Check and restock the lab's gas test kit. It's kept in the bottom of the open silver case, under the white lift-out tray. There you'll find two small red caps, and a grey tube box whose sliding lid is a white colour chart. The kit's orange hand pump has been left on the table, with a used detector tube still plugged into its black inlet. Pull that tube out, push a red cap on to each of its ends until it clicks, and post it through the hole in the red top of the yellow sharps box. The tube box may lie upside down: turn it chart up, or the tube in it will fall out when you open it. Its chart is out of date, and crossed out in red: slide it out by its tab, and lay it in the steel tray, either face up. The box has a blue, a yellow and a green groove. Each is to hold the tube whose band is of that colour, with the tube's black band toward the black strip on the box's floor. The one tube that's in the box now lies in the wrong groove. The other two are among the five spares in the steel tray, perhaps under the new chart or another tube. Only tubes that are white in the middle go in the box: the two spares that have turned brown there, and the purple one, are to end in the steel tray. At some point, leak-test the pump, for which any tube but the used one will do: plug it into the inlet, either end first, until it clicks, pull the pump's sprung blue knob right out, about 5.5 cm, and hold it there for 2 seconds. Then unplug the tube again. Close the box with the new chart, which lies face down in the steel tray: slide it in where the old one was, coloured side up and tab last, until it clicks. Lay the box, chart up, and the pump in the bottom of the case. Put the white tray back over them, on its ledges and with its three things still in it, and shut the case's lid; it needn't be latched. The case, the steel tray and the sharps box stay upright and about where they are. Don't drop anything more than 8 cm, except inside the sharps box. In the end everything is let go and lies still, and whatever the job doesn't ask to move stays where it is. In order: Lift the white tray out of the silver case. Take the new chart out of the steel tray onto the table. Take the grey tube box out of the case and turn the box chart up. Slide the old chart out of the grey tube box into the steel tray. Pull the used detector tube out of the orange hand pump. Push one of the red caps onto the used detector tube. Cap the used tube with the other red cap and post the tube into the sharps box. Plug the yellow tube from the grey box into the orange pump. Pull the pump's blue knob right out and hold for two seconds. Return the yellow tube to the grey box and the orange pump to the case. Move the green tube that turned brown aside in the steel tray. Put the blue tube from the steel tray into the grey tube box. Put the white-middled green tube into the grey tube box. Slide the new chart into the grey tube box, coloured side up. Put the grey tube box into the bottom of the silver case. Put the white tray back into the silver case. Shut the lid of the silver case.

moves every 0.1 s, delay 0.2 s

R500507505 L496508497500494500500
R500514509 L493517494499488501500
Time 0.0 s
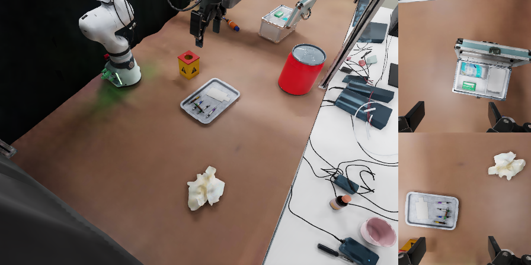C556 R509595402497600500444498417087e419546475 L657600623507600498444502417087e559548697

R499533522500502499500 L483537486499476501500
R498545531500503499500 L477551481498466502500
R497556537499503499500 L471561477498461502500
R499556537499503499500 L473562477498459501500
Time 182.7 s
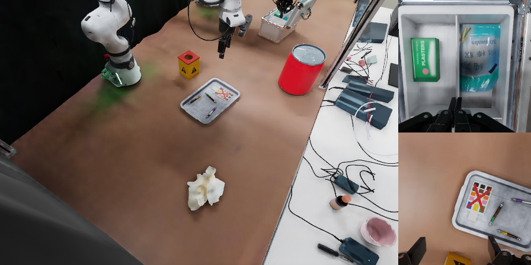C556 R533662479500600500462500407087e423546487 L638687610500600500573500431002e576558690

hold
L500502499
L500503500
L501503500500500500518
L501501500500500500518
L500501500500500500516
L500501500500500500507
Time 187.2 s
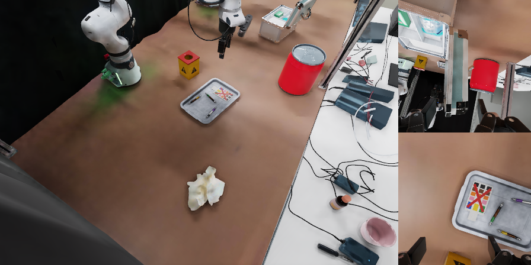C556 R533662479500600500462500407087e423546487 L686651616447538424584519450061e614602708

L491506488
L494505491
L494505492
L497503495
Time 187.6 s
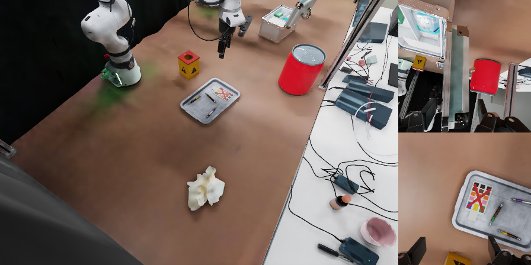C556 R533662479500600500462500407087e423546487 L682654611447538424585519450061e613599708

L499500498
L501499500500500499460
L500499500500500500460
L500500500500500500460
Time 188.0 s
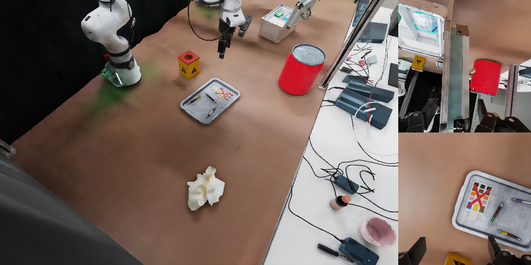C556 R533662479500600500462500407087e423546487 L681654609447538424585519450059e613598708

L500500500500500500460
L500500500500500500460
L500500500500500500460
L494498506494500494460
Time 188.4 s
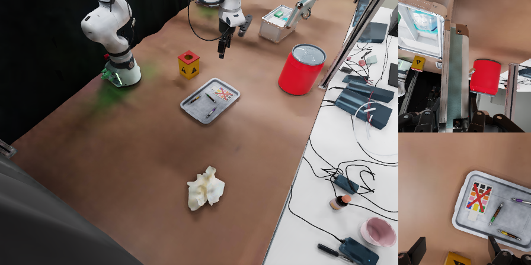C556 R533662479500600500462500407087e423546487 L681654609447538424585519450041e612596709

L488495512489501488490
L479495522482502481490
L474496526479505478490
L471501528478508477490
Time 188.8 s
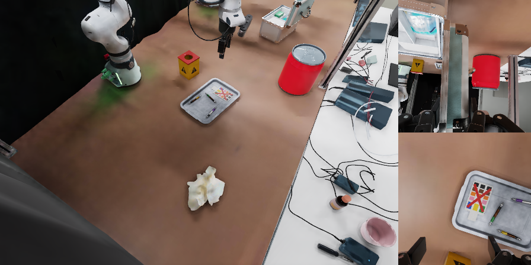C556 R533662479500600500462500407087e423546487 L677653614451535420585497447041e609590715

L471505527480509476490
L472511525481508474490
L473514524481508473490
L474518522481506474490
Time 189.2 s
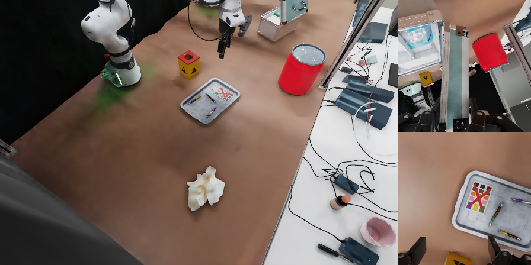C556 R533662479500600500462500407087e423546487 L666654625452526416568451446041e603581727

L476521521480504475490
L479525519478501476490
L480527516477501477490e500512523
L486525510481501481490e504516517
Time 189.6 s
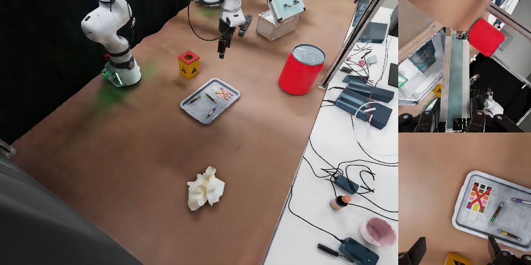C556 R533662479500600500462500407087e423546487 L656662634456518412539416463041e600580737

L490520505486500485490
L494516503490500488490
L494515504490500489490
L496509502495501494514
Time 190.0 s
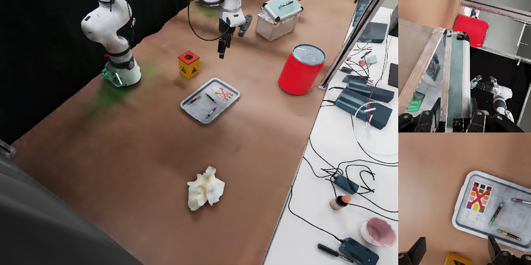C556 R533662479500600500462500407087e423546487 L652671638460507409517403484041e601585744

L498503499499501498506
L502500504501501500506
L505500509
L508499516
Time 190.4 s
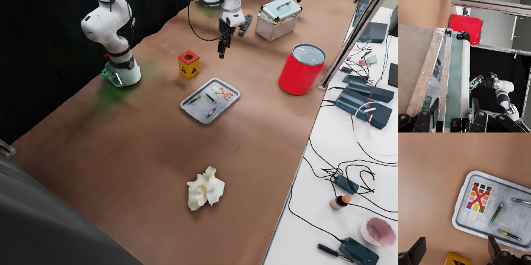C556 R533662479500600500462500407087e423546487 L651674639459505409512401489046e602589747

L508499517
L510499521500500499533
L513499526500500499533
L513498527499500500531
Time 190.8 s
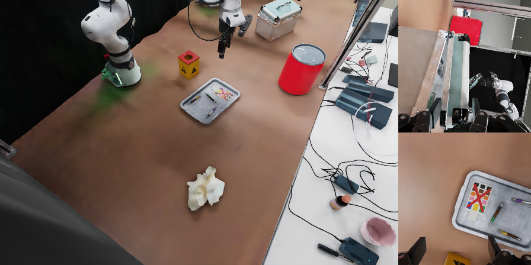C556 R533662479500600500462500407087e423546487 L654673646460506409511401489048e601589748

L510499523499501501522
L505501510500501501513
L502501502
hold
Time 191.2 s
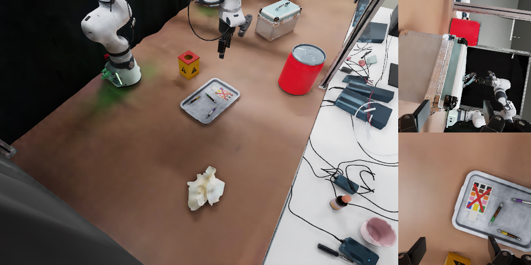C556 R533662479500600500462500407087e423546487 L658673655460505409512401490080e601591751

hold
hold
hold
hold
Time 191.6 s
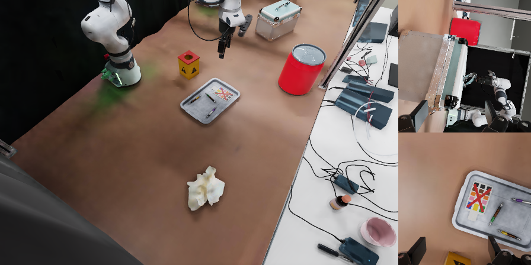C556 R533662479500600500462500407087e423546487 L658673655460505409512401490080e601590751

L496501506503499499460
L491502512506497498460
L476504525513492495460
L464507533517488493460
L450511525519485492460
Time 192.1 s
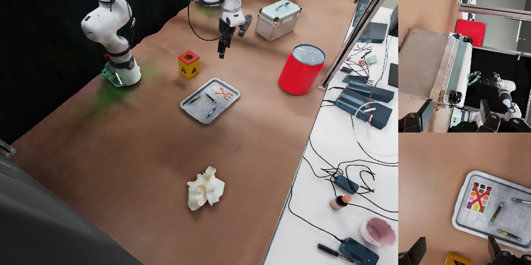C556 R533662479500600500462500407087e423546487 L655674660464515408509402481058e594581749

L446515511519485492460
L447521489516486493460
L449520479513487494469
L455520469508489495479
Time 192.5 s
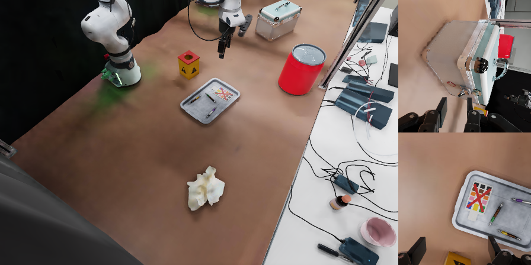C556 R533662479500600500462500407087e423546487 L634681666486543411506410456021e575557739

L458521466507491495488
L461520463506492495500e482489456
L460520464507491495500e481491456
L464519464506492495500
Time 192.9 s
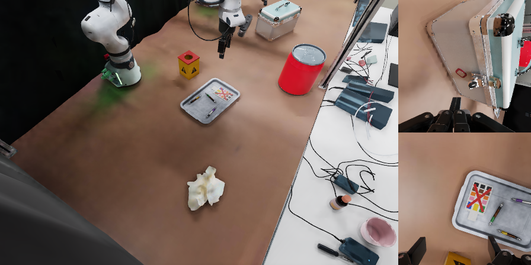C556 R533662479500600500462500407087e423546487 L616689653500553415507415448000e564548722

L470520466505493496500
L481518468502495498500
L486518470501497499500
L493517471
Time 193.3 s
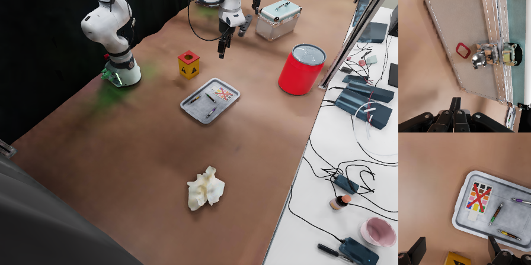C556 R533662479500600500462500407087e423546487 L602697638511558420508419442000e566549714

L494519470
L496516474
L497513481
L500506492
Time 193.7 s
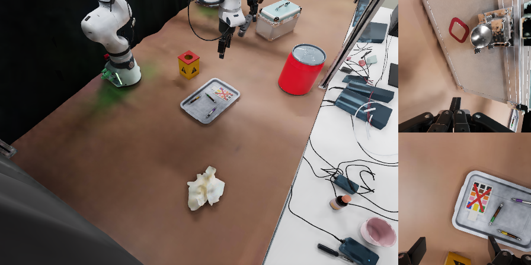C556 R533662479500600500462500407087e423546487 L599704626511558420508419442000e581556717

L500502498
hold
hold
hold
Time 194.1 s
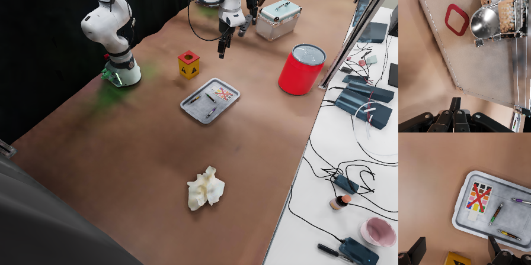C556 R533662479500600500462500407087e423546487 L599705624512559420509419442000e586560716

hold
L505500494
L509500489
L510501486
L507502487
L506501488
L506501487
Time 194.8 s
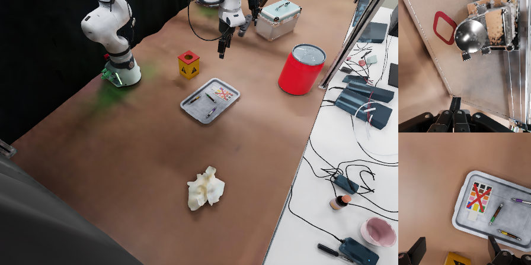C556 R533662479500600500462500407087e423546487 L602705620512559420508419442000e587561715

L507501486
L507501487
L507501487
L506501487
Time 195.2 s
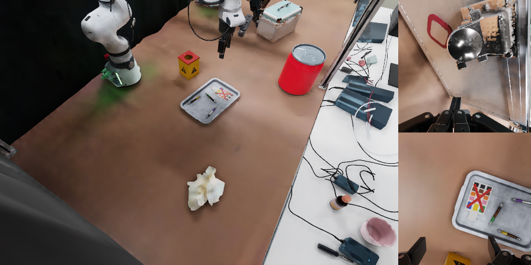C556 R533662479500600500462500407087e423546487 L604705615512559420508419442000e589563713

L505501488
L505501489
L504501494
L502501497
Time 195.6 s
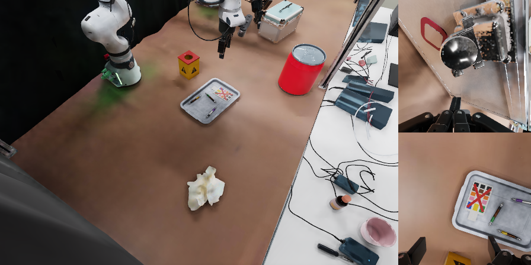C556 R533662479500600500462500407087e423546487 L606705611512559420508419442000e591564711

Le499499496
hold
hold
hold
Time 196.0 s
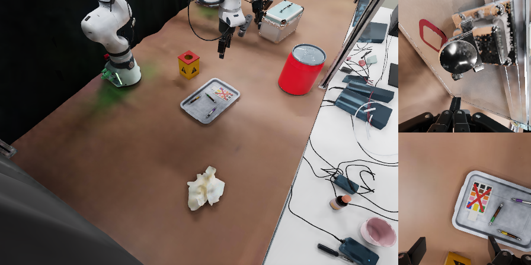C556 R533662479500600500462500407087e423546487 L607706611512559420508419442000e591564710

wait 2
L496497504
L492495510
L482488516500500500540
L477481518500500500540
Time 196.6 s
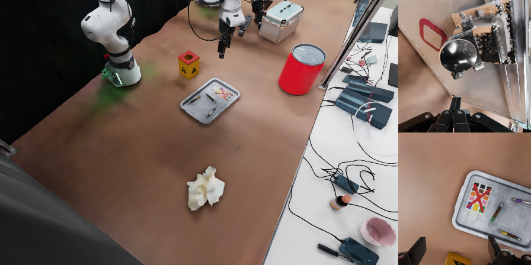C556 R533662479500600500462500407087e423546487 L606705612512559420508419442000e588562710

L474472513500500500540
L475466506500500500539
L481473502500500500530e424468475
L486483503501500500521e410477458
